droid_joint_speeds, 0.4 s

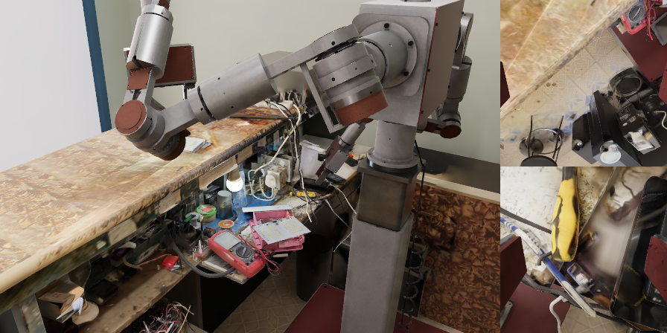R joints 94 -63 -114 -111 24 73 6, 326 -264 83, 45 21 -87, 42 -91 0, 66. L joints -149 -64 123 -115 -81 139 -30, 425 420 498, -6 1 -100, -66 -75 3, 84. Camera -296 1150 824, 50 -76 -42, -83 -55 0

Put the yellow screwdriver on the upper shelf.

[0.01, -0.01, 0.00, 0.01, 0.00, 0.01, 0.00, 0.29, 0.00, 0.00, 0.00, 0.00, 0.00, 0.00, 0.00, 0.00]
